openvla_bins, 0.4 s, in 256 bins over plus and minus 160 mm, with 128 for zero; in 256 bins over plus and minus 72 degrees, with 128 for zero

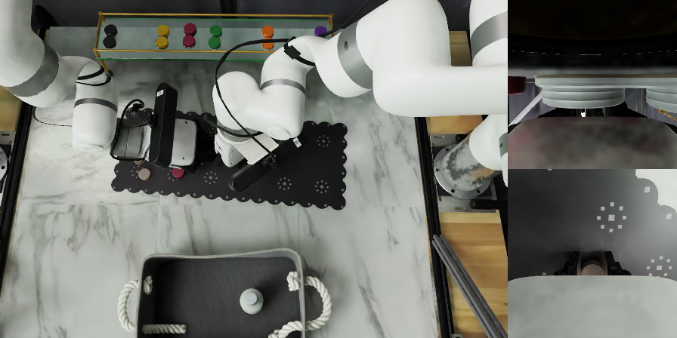R -30 -28 1027, 0 34 94, -77 60 -21, 25. L -76 -42 1027, 94 13 31, 2 -94 34, 26. Camera 978, -1 -34 -94

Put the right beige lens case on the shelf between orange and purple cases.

128 123 129 128 120 104 116 128 131 127 128 128 129 54
